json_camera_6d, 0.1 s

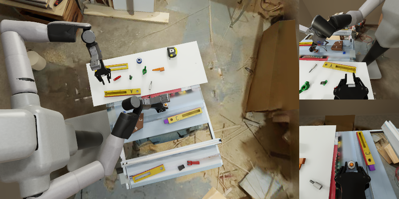R 91 32 1114, 70 5 71, 12 97 -19, 33. L -245 -101 1069, 20 80 56, -96 28 -6, 24. Camera 1135, 0 -19 -98
{"right": {"position": [0.091, 0.032, 1.114], "rotation": [0.703, -0.219, -0.677, 0.122, 0.974, -0.189], "gripper": 0.033}, "left": {"position": [-0.245, -0.101, 1.069], "rotation": [0.201, 0.527, -0.826, -0.959, 0.276, -0.057], "gripper": 0.024}}

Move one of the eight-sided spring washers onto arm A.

{"right": {"position": [0.091, 0.029, 1.098], "rotation": [0.706, -0.216, -0.674, 0.122, 0.975, -0.185], "gripper": 0.000}, "left": {"position": [-0.245, -0.101, 1.069], "rotation": [0.202, 0.526, -0.826, -0.959, 0.276, -0.058], "gripper": 0.025}}
